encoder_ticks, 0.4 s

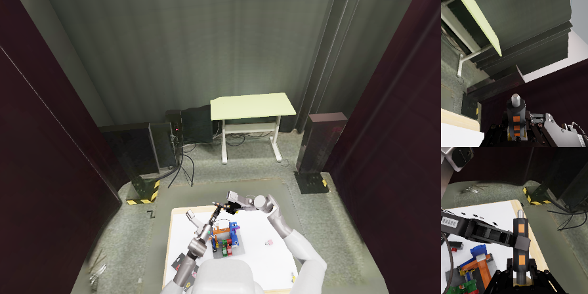R joints 42 36 -41 -92 15 35 52, 511 -40 315, 31 72 -62, 95 -30 13, 23. L joints -4 13 31 -103 -80 2 10, 519 -7 323, 86 -51 0, -19 -33 93, 23. Camera -55 -9 1386, 71 -2 -71, -6 -100 -3
2526,2462,1583,1002,2223,2442,2635,23,2004,2199,2406,876,1136,2067,2162,23

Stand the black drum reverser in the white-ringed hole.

2525,2463,1584,1005,2223,2439,2635,0,2004,2199,2407,879,1140,2065,2156,38
